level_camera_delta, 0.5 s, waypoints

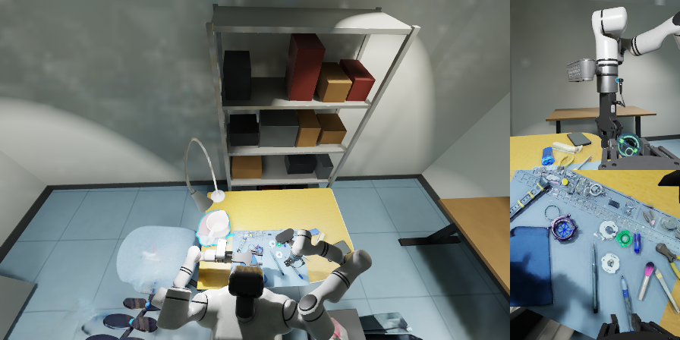R 216 1097 289, 0 100 1, 88 -1 47, 23. L 53 1030 288, 100 -1 -6, -6 1 -100, 36. Camera 1199, 2 77 64, 100 -3 0

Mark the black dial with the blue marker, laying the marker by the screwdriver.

R537557498499482500501 L500500500500500500493
